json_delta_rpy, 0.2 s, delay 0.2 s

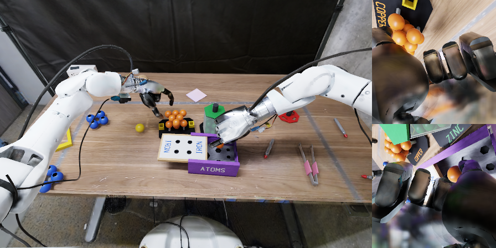R 457 -88 77, 32 19 -93, 21 -97 -12, 26, tips -21 -143 240, -21 -181 241, -3 -138 146, 20 -138 142, 36 -148 131. L 602 120 101, -13 -31 -94, 93 -37 -1, 69, tips -37 128 232, -38 208 233, -6 148 137, 11 154 131, 27 162 117. Camera 30 23 631, 68 1 -73, 1 -100 -1

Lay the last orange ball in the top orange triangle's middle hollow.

{"right": {"position": {"x": 4.0, "y": 3.4, "z": 8.5}, "rotation": {"roll": 0.4, "pitch": 1.6, "yaw": -2.5}, "grip": 0.19}, "left": {"position": {"x": -5.3, "y": 18.8, "z": -1.1}, "rotation": {"roll": 0.4, "pitch": 0.0, "yaw": 1.7}, "grip": 0.33}}
